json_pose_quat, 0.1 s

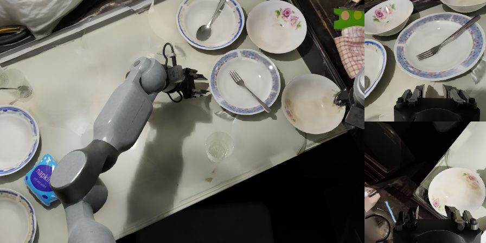R 444 -378 235, 15 -25 -96, 52 85 -14, 57. L 622 -21 31, 19 -63 -75, -98 -8 -17, 40. Camera 137 96 1249, 29 -2 -96, -8 -100 0
{"right": {"position": [0.444, -0.378, 0.235], "rotation": [0.106, 0.259, 0.955, -0.101], "gripper": 0.057}, "left": {"position": [0.622, -0.021, 0.031], "rotation": [0.173, 0.668, -0.655, 0.308], "gripper": 0.040}}

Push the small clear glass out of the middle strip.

{"right": {"gripper": 0.056}, "left": {"position": [0.583, 0.007, 0.028], "rotation": [0.198, 0.675, -0.651, 0.284], "gripper": 0.025}}
